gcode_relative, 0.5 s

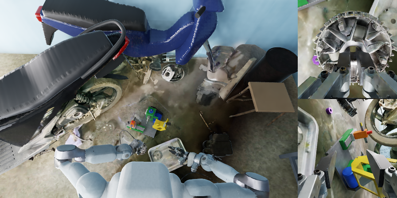R 284 -174 211, 38 83 -40, 42 23 88, 46. L 296 55 138, 23 -32 -92, -68 -73 8, 9. Camera 58 -6 1557, 44 0 -90, 2 -100 1

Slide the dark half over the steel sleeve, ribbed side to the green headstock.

T1 G91 G1 X-21.4 Y19.1 Z-4.0 A-19.7 B-21.4 C22.1 S46.5
T2 G91 G1 X-7.2 Y-96.9 Z20.3 A-4.1 B-9.7 C-20.6 S22.0
